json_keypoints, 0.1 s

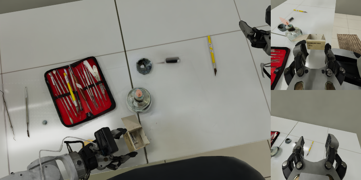R 515 -371 252, 92 25 -29, 27 -96 2, 75. L 283 11 61, 24 -91 -34, -97 -25 0, 58. Camera 184 10 967, 27 -5 -96, -20 -98 0
{"right": {"points": [404.2, -400.9, 286.4, 502.6, -325.2, 250.9, 527.8, -416.9, 252.8]}, "left": {"points": [254.4, 120.2, 102.1, 245.0, 0.9, 61.6, 320.9, 20.9, 61.3]}}

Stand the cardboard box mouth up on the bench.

{"right": {"points": [404.2, -400.9, 286.4, 502.7, -325.9, 250.9, 527.6, -416.2, 252.7]}, "left": {"points": [256.2, 129.9, 93.8, 248.1, 9.9, 56.4, 322.1, 29.4, 56.2]}}
